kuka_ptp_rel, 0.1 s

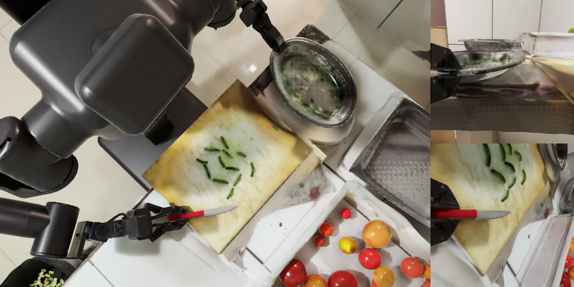R joints 56 -49 -9 -140 -19 17 22, 250 -155 30, 49 64 -59, 80 -61 0, 16. L joints 73 13 37 -104 -68 -35 41, 104 424 31, 96 -7 -26, -26 -2 -97, 8. Camera 284 -56 1014, -12 12 -99, 72 69 0

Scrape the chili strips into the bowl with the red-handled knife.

R: PTP_REL {A1 1.06, A2 0.04, A3 -1.58, A4 -1.52, A5 -0.62, A6 0.99, A7 0.13}
R: GRIP(0.0)
L: PTP_REL {A1 0.99, A2 -0.47, A3 0.71, A4 -1.41, A5 0.55, A6 -0.20, A7 -0.62}
L: GRIP(0.0)
